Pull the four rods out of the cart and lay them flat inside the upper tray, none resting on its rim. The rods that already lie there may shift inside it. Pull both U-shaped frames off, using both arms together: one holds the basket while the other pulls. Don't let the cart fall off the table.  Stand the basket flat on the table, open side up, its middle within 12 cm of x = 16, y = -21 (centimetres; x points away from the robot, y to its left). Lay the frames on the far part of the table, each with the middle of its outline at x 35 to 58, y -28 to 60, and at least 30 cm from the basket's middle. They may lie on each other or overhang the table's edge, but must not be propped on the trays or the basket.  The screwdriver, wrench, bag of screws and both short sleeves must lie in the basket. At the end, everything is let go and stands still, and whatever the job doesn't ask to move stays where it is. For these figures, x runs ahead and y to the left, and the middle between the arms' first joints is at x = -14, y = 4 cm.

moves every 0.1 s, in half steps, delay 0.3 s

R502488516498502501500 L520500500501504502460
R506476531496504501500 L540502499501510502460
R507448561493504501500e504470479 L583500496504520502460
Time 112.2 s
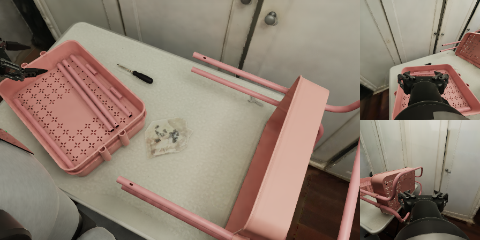C563 R597652249509525596600501490102e503616168 L407653374563558552563500423102e320604255

R510430581490506503500e511466479 L609502496505524503464e464520612
R504422596488504501500 L626498493504528502476e465522640
R507420596490506500500 L628502491505530503488
R504424596488506501500 L625504494505530503500
R501424598490506500500 L623506495504530505500e516528666
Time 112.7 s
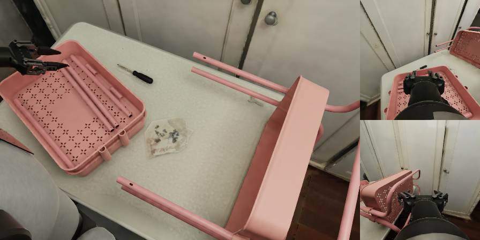C563 R600642261514532594599504484102e505612165 L425654374568558544552504415044e316608272

R495432598490506500500 L623506498505528503500e529516673
R488444595490506500500 L622508496507528505500
R480456594490506500500e553464506 L622510496505528506500
R474464594491506502500e558454506 L621508499505528506500e572476670
R463486590487504503500 L618510501505528506500e587476650
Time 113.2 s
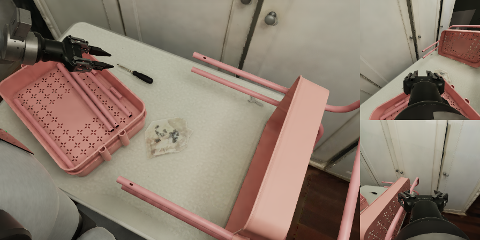C563 R602625285521542588597505474102e514608167 L459654372576559527527509404037e320615312

R459492588487504503500 L619510503507528505500
R451496589490506503500 L619510503507528505500
R447512585488506501500 L621510502505526506500e621496586
R436530583487504503500 L622508506505526506500
R434526585490504503500e580386541 L621510505507526505500
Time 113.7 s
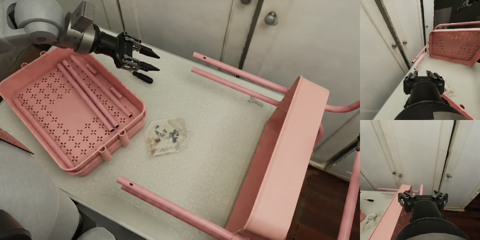C563 R597619307527550582594505466102e529597171 L491655370579561509500515401037e342614349

R433526583490504500500e600284566 L620510507507526505500
R439534568486502498500 L622512506505526506500
R456538537486500501500 L571508513502514503500
R473528524490500500500e525380584 L567510514502512503500e577468524
R477520526494502499500e519410579 L595512507505522506500e614456522
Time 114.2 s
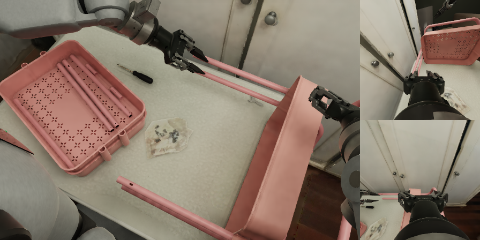C563 R583623329531557576591506458102e548568182 L523655368577564491474519405037e375613365

R487512513493500498500 L592502501505520503500
R491508505 L557510514502510503500
L521514514
L507504509
L498504504
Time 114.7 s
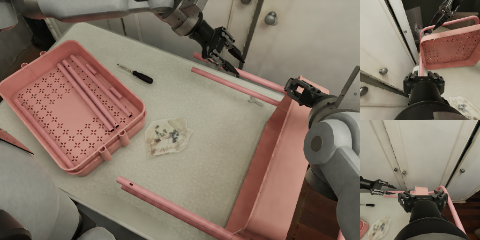C563 R576628335532562572590504457102e555541200 L545656368572566480457521412037e399605370

L500502500
hold
R502512503 L510510497
R505522509 L519518495
R508546519 L537536489
R509564528 L549552487
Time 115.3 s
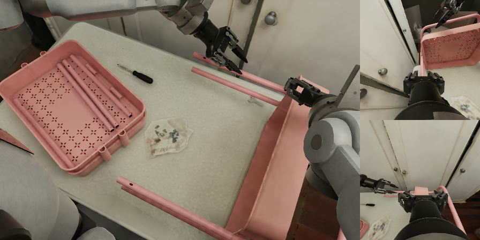C563 R576629336532562572590503457102e556540202 L546657369572566480457521412037e403605370

R509574524 L540548489
R509570521 L526534497
R506552511 L514518505
R502536503 L504508499
R500516503
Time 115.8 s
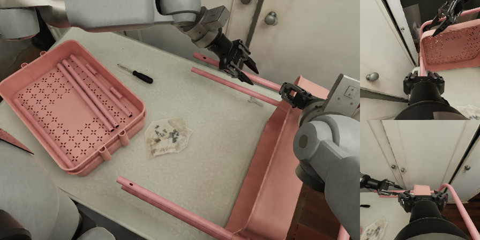C563 R578641341532561572590504457102e560539214 L556665366572566480456521412037e412607366

R500504503 Le499492506
Le499492506
hold
hold
hold
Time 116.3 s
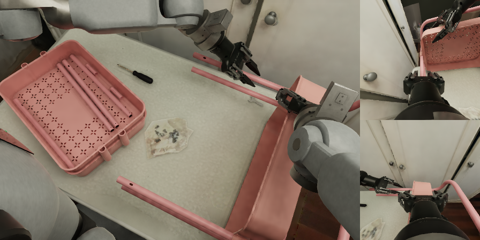C563 R579648342532562572590503457102e561541220 L557667366572567480457521412037e414607366

hold
R500500500502500499460
R499500498502500499460
R498508494500502500460
R497514490498502501460
R497516490498500501460
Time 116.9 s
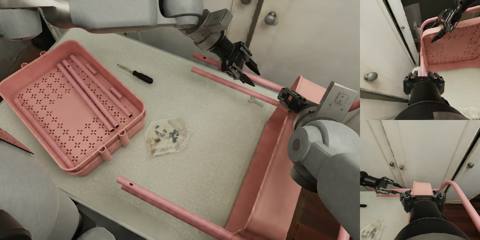C563 R579647343532561573590503457075e561541220 L557667366572566480457521412037e414606366

R496522488498500501460
R495526484
R492530481
R492530481494500502490
R492530481494500502490
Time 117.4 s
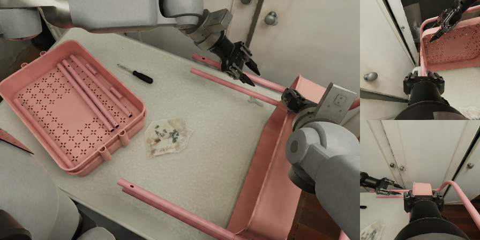C563 R579647343532559574590504457074e561541220 L557667366572566480457521412037e414606366

R492530481494500502490
R492530481492500503490
R493532478492500503490
R493532478492500503490
R491530479492500503490
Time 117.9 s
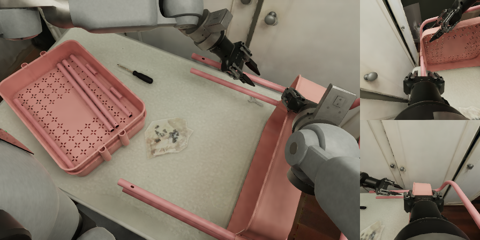C563 R579646343533558574590504457074e562542220 L557667366572566480457521412037e414606366

R491530479492500503490
R491530479492500503490 L500500500500498500464
R491530479492500503490 L500500500500498500464
R491530479492500503490 L498500497500498500476
R491530479492500503490 L498500501500496500485
R491530479492500503490 L494498502501496502484
R491530479492500503490 L488496504502496503484
R493530478492500503490 L482496506e483486514
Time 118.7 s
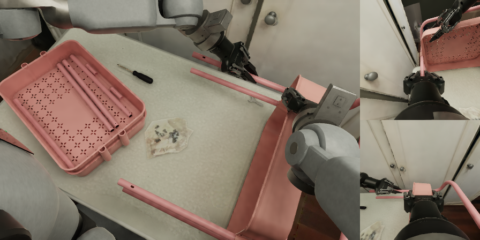C563 R579646343533558574590504457074e562542220 L557667366572566481458521412017e413606366

R496532478493502501490 L478496507501496502490e478486514
R500530477493502501490 L476498511
R506530475491504502490 L477498513
R510530474491506502490 L475498517
R515530473493506501490 L473498521
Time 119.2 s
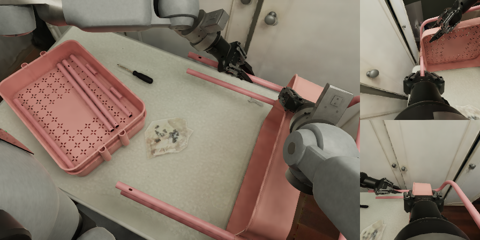C563 R576647344531558575591504459075e562542220 L553666366572568483459521411017e410605368

R519530472493506501490 L469500525
R523530471493508501490 L465500527
R527530469492508499490 L462502532
R528530471492508499490 L460504536e465486514
R540534464490510497490 L472508532502496503490e479486512
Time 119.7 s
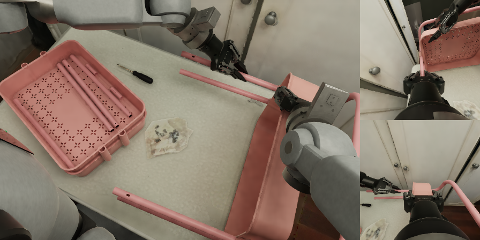C563 R574647345529559576592505461076e562542221 L549665366572567482459521411017e405605370

R543530464492512496490 L482510529504496505490
R541530465492512496490 L483510531502494503490
R541530465492510496490 L483512531502494503490
R538532468492510499490 L483512531504494505490
R537532466492510499490 L485514530504494505490
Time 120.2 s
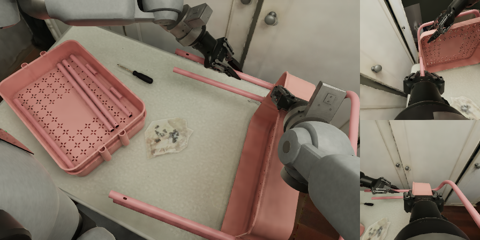C563 R572646345528559576592506462076e562541221 L545664367572566481458520412017e402603371

R535532467492510499490 L485514530504494505490
R535532467492508499490 L485514530502494503490
R534532468492508499490 L485514530502494503490
R533532467493508498490 L484514528502494503490
R533532467492508496490 L484514528504494505490
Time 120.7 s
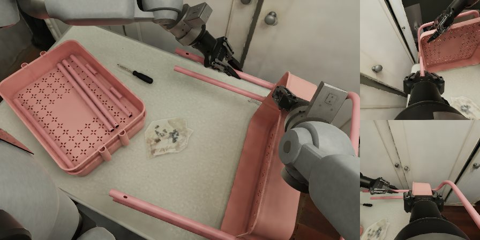C563 R573646345528559576592506461076e562542221 L545664367572566481458521412017e401603371

R533532467490510497490 L485514527504494505490
R533532467492510499490 L485516527504496505490
R531532468492508499490 L485516527502496503490
R530532467492508499490 L485516527502494503490
R530532467492508499490 L485516527502494506490
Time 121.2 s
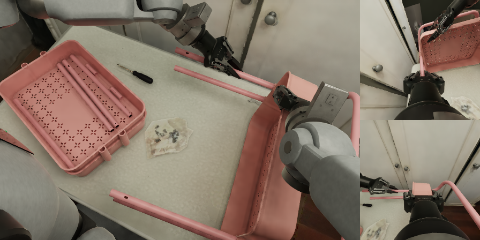C563 R574646345529559576592506461076e562542221 L545664367573566481458521412017e401603371

R530532467492508499490 L484514525502494506490
R530532467492508499490 L486516524502494503490
R530532467492508499490 L486516524502496503490
R530532467492508499490 L486516524501496504490
R530532467492508499490 L486516524502496506490
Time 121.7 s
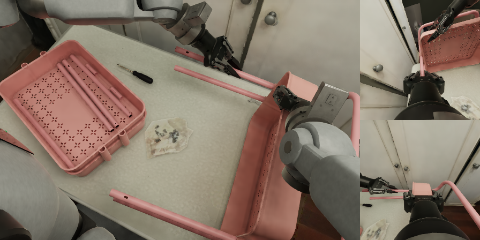C563 R574646345529559576592506461076e562542221 L545664368573566482458521412017e401603371

R530532467492508499490 L486516524504494505490
R530532467492508499490 L486516524504494505490
R528532468492508499490 L487516523502496503490
R528532468492508499490 L486516524502496503490
R528532468492508499490 L484516522503490510490
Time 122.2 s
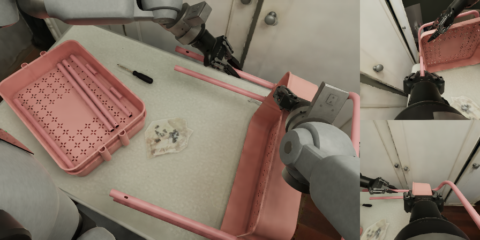C563 R574646345529559576592506461076e562542220 L545664368573566482458521411017e401603371

R528532468492508499490 L484514522504484515490
R528532468492508499490 L486514521505482516490
R528532468492508499490 L486514521505480516490
R528532468492508499490 L483510521505486513490
R528532468492508499490 L481506525506494508490e498470514
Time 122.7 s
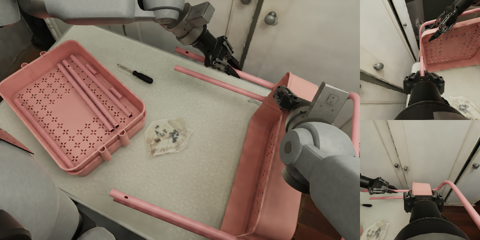C563 R574646345529559576592506461076e562542220 L545664368570570485462519410017e402602372

R528532468492508499490 L478506527505496506490e489466519
R528532468492508499490 L475508530504496505490
R528532468492508499490 L475508527504494502490
R527532469492508499490 L477506526504496502490
R525532467492506499490 L475506527e483474514
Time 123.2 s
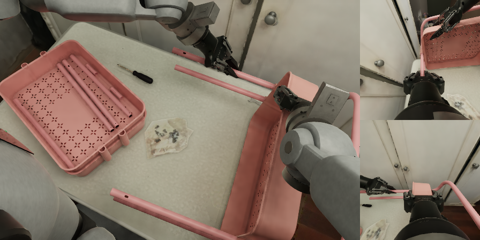C563 R574646345529558576592506460076e562542220 L543664368566575490465518408017e403598373

R524532469492506499490 L475504527e482468516
R515534470492506499490 L484496518
R512534473490504500490 L486496508
R509534473490504500490 L487496503
R509534473490502500490 L488496501e490474510
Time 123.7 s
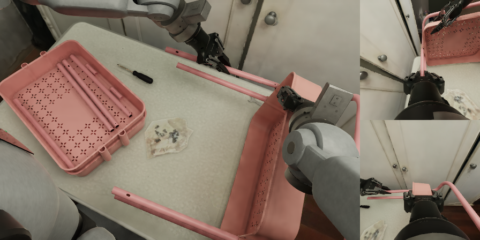C563 R576646344531558575591505459076e562542220 L538665372565576492466519408017e399594375

R507534474493502501490 L487496500e491468512
R507534474493502501490 L487496505
R506534472491504502490 L492500499
R506534472491504502490
R506534472491504502490 L499498496
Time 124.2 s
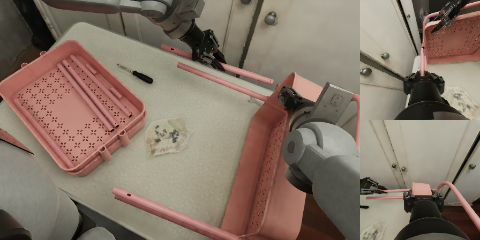C563 R577646344531558575591505459076e562542220 L534664374565576493467520408017e396590377

R506534472491504502490
R506534472491504502490
R506534472491504502490
R506534472491502502490
R506534472491502502490
